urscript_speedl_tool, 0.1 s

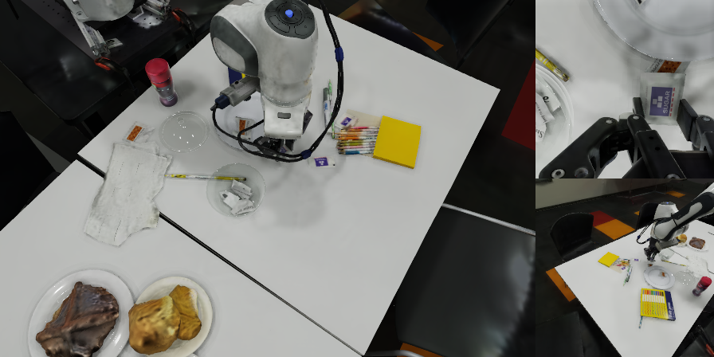R 33 669 418, 1 100 1, 77 -1 64, 36. Camera 716, 0 89 46, 100 0 0

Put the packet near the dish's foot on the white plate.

speedl(in_tool([0.207, 0.085, 0.023, -0.01, 0.02, 0.35]), a=5)
rq_move(195)
